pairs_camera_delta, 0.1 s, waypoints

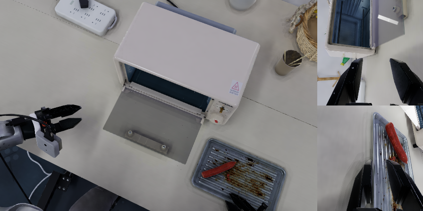R 181 237 770, -52 -51 68, 30 -86 -41, 20. L -201 22 757, 85 -27 46, -17 67 72, 40. Camera 822, 0 -32 -95

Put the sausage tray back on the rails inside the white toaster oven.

R: position x=+3 y=+3 z=+6 rotation rx=-1.0 ry=+1.1 rz=+0.7 grip=-9 | L: position x=+0 y=+1 z=+1 rotation rx=+0.1 ry=-0.1 rz=+0.2 grip=-1
